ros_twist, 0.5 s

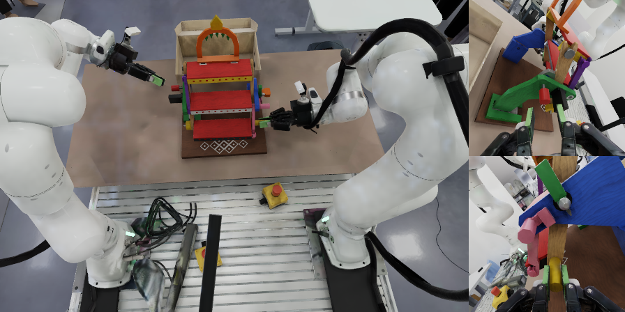R 331 -149 98, -4 99 -14, 87 -3 -49, 20. L 459 196 196, -37 -86 -35, -70 1 71, 34. Camera -193 -21 939, 43 -2 -90, -7 -100 -1

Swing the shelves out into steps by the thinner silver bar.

right_twist: {linear: {x: -0.014, y: 0.000, z: 0.012}, angular: {x: 0.00, y: 0.00, z: 0.00}}
right_gripper: {position: 0.000}
left_twist: {linear: {x: 0.000, y: 0.000, z: 0.000}, angular: {x: 0.00, y: 0.00, z: 0.00}}
left_gripper: {position: 0.034}
